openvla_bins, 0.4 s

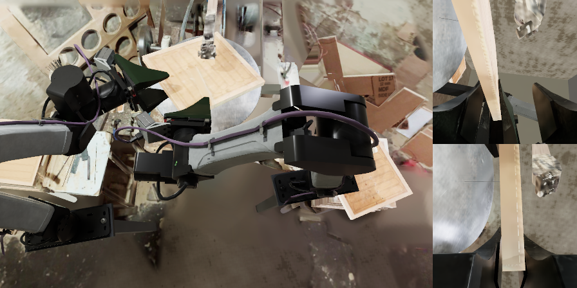R -31 -94 651, -3 -86 51, 13 -51 -85, 15. L -122 -137 637, 80 -50 32, 7 -45 -89, 62. Camera 716, 0 -29 -96

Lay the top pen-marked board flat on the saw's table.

135 145 137 129 132 116 0 121 129 124 128 128 128 181
